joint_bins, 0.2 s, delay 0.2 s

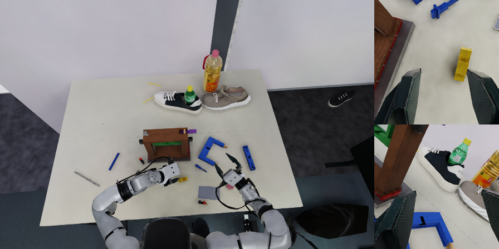R joints -51 -100 92 -9 53 -48 -12, 319 -200 184, 85 52 -6, 47 -73 50, 59. L joints -69 48 -62 -13 -62 51 -10, 300 -8 81, 31 -60 -74, -94 -32 -13, 42. Camera 36 -40 1035, 47 -3 -88, -5 -100 1

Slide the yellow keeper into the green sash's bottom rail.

129 126 130 120 153 133 131 185 119 120 117 141 138 124 103 130
